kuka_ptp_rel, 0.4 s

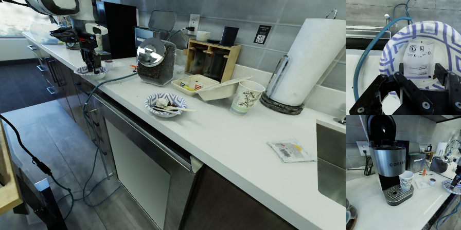R joints 5 4 4 -142 0 147 5, 469 70 27, 0 1 -100, -5 100 1, 60. Camera 207 -673 282, 64 52 -56, 67 -73 10

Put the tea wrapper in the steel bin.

PTP_REL {A1 0.04, A2 1.44, A3 -0.09, A4 -0.03, A5 -0.21, A6 1.47, A7 0.13}
GRIP(59.3)
